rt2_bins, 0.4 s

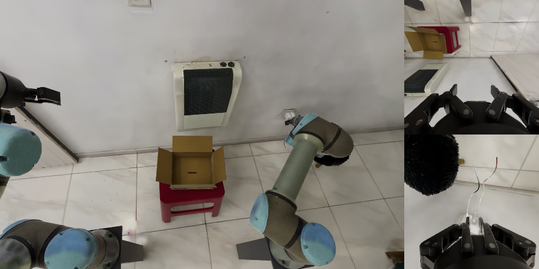R 807 -721 426, 60 -21 -77, -11 93 -34, 28. L 370 456 1121, 47 3 -88, -8 100 -1, 88. Camera -22 49 1617, 50 -8 -86, -3 -100 8

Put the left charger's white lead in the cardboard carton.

0 137 125 116 128 128 128 174 128 128 128 128 128 128 0
